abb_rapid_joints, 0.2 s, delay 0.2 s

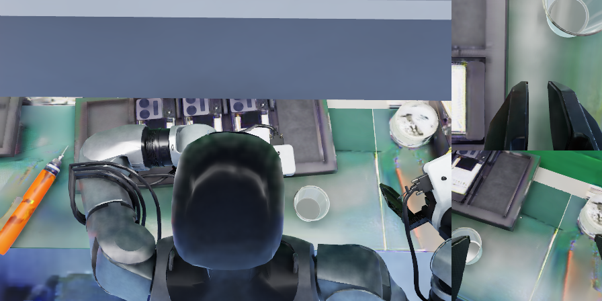R joints 11 -38 -67 -51 16 73 85, 171 -264 218, 71 37 -60, 45 -89 -2, 82. L joints -76 34 -67 -20 -77 66 10, 197 -54 84, 5 -52 -86, -99 -10 0, 12. Camera -97 8 1044, 34 1 -94, 4 -100 0
T_ROB_R: MoveAbsJ [10.7,-37.6,-67.0,-51.0,16.0,72.8,84.5], vmax, fine, tool0;
T_ROB_R: g_MoveTo 81.8;
T_ROB_L: MoveAbsJ [-76.4,34.1,-67.1,-20.3,-77.1,66.0,9.6], vmax, fine, tool0;
T_ROB_L: g_MoveTo 12.5;

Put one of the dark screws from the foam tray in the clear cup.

T_ROB_L: MoveAbsJ [-78.4,42.8,-69.8,-23.8,-68.9,62.4,-3.4], vmax, fine, tool0;
T_ROB_L: g_MoveTo 13.0;
